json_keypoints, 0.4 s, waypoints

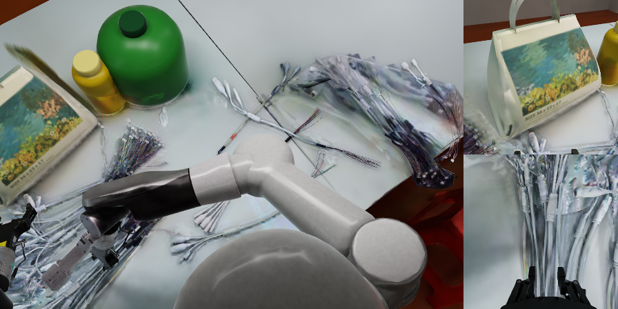R 372 219 76, -6 41 -91, 97 22 4, 31. L 567 317 169, 78 -24 -58, -29 -96 0, 69. Camera 108 2 1091, 28 -20 -94, -59 -81 0
{"right": {"points": [379.0, 169.2, 185.3, 347.4, 213.3, 75.2, 397.4, 224.5, 77.3]}, "left": {"points": [473.1, 345.2, 238.3, 553.6, 274.2, 168.6, 579.5, 359.8, 168.6]}}

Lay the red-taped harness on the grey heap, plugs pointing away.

{"right": {"points": [377.4, 156.3, 199.4, 346.2, 198.7, 88.5, 396.6, 209.3, 90.3]}}
